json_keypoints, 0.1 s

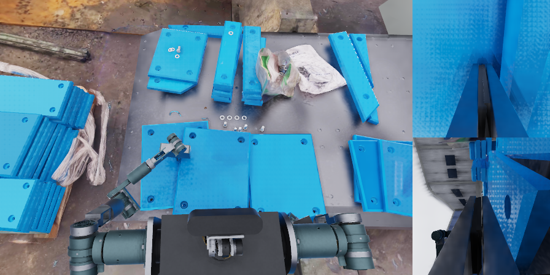R 48 -165 133, 100 4 -4, -4 1 -100, 0. L 423 180 57, -4 0 -100, -12 -99 0, 0. Camera 27 42 1396, 36 -2 -93, -3 -100 1
{"right": {"points": [-71.7, -169.0, 138.4, 48.6, -164.8, 143.5, 47.7, -164.5, 123.5]}, "left": {"points": [428.1, 179.5, 176.8, 421.8, 170.0, 56.9, 424.1, 189.9, 56.9]}}

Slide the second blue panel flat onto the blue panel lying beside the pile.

{"right": {"points": [-71.6, -168.8, 140.4, 48.7, -164.7, 145.4, 47.8, -164.4, 125.4]}, "left": {"points": [428.2, 177.9, 176.6, 420.9, 169.7, 56.7, 423.2, 189.6, 56.8]}}
